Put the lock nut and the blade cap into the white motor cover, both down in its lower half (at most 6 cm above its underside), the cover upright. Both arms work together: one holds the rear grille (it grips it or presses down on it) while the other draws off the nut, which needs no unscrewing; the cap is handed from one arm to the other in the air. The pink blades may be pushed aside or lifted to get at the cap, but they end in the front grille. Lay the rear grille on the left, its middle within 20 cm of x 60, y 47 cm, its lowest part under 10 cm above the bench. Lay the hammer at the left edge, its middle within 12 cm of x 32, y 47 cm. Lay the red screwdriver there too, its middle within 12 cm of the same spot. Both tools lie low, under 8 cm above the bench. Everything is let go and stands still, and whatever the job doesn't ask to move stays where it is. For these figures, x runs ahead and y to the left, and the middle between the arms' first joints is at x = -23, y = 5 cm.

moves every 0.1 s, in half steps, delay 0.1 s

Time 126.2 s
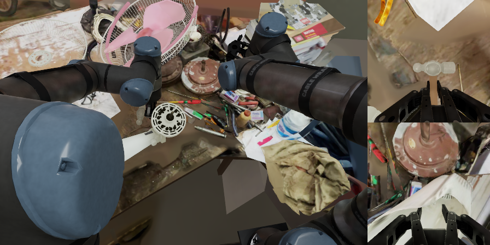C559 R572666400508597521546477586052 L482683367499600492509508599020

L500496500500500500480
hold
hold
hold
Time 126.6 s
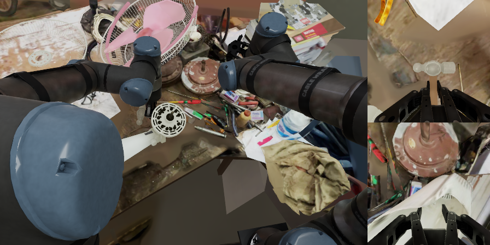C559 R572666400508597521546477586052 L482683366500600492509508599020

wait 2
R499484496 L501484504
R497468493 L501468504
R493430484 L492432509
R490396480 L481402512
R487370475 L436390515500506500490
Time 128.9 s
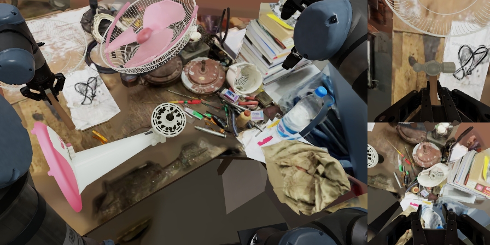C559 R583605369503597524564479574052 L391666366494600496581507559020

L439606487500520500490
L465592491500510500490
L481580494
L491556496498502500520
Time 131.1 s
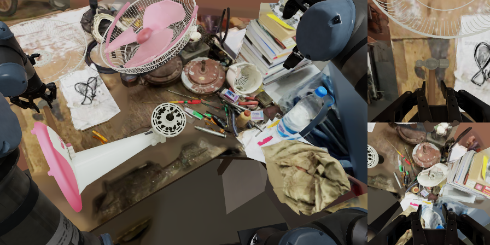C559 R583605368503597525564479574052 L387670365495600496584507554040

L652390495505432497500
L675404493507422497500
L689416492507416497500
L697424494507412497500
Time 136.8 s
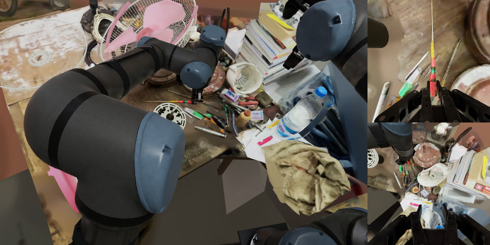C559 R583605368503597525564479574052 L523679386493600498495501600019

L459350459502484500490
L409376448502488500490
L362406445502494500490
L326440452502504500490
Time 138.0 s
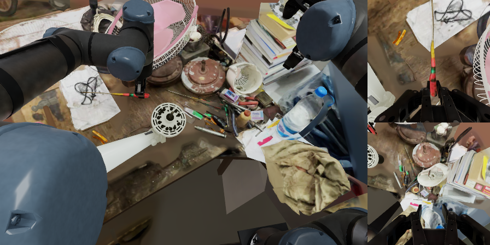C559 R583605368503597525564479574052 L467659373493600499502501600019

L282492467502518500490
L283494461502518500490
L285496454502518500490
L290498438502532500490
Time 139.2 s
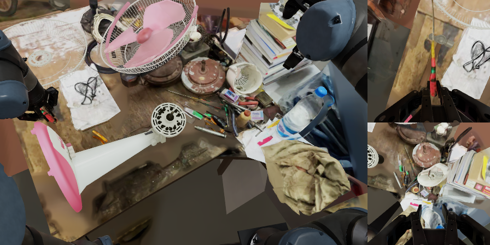C559 R583605368503597525564479574052 L394663345495600504567501575019

L406596419502560500490
L438604444502540500490
L459606463502526500490
L476588479500516500490
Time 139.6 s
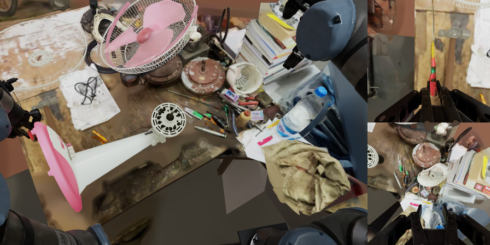C559 R583605368503597525564479574052 L383674336496600505583500556019

L488572489500508500490
L493548494500504500514
L498528498500502502513
L498514500502500502513
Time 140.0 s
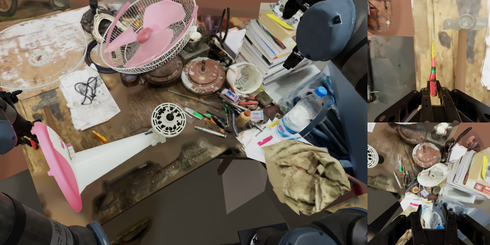C559 R583605368503597525564479574052 L382682334497600505584500554019

L500506500502500502513
L500502500502500502513
hold
hold
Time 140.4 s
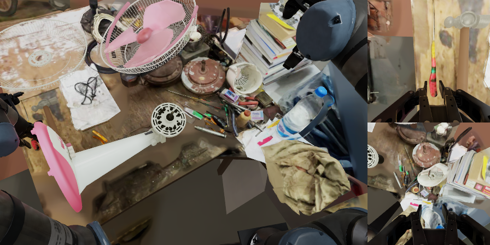C559 R583605368503597525564479574052 L382683334496600506584500554032

hold
hold
L500480500
L500464500
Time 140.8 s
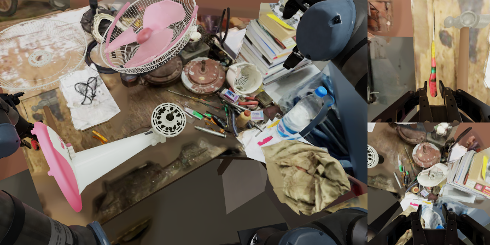C559 R583605368503597525564479574052 L382683334496600506584500554032

L500418500
L498376502
L498342502
L498320502
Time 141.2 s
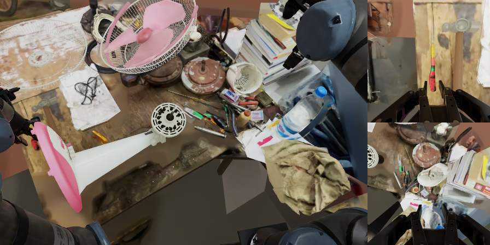C559 R583605368503597525564479574052 L382673334496600506584500553032

L500338500
L500364498
L500406498
L500442498
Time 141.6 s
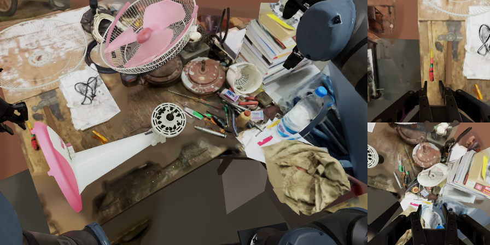C559 R583605368503597525564479574052 L382654334496600506584501554032

L500468500
L500484500
L500492500
L500496500
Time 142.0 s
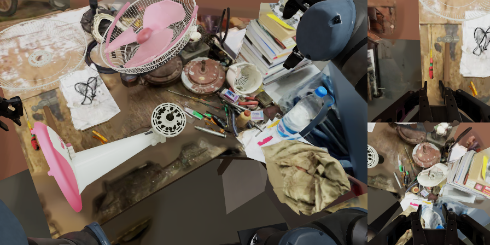C559 R583605368503597525564479574052 L382651334496600506584500554032

hold
hold
hold
hold
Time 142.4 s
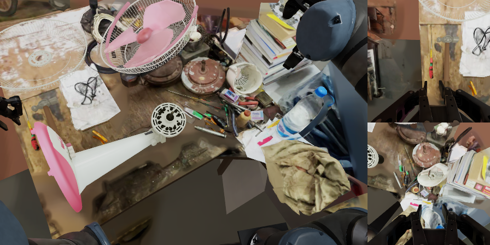C559 R583605368503597525564479574052 L382650334496600506584500554032

hold
hold
hold
hold
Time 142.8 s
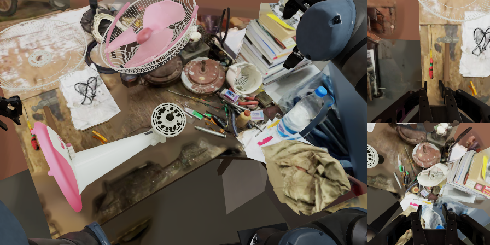C559 R583605368503597525564479574052 L382650334496600506584501553032

hold
hold
hold
hold
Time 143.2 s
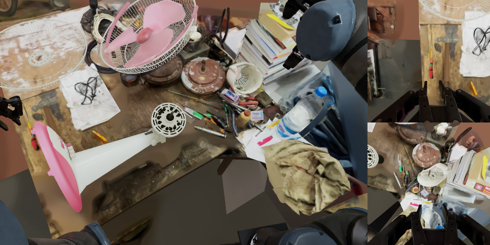C559 R583605368503597525564479574052 L382650334496600506584500553032

hold
hold
hold
hold
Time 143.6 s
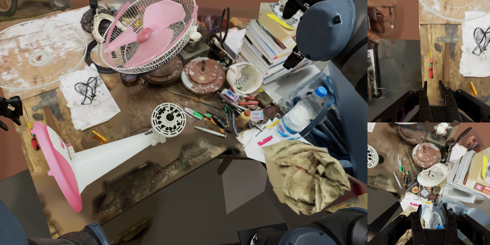C559 R583605368503597525564479574052 L382650334496600506584500553032

done
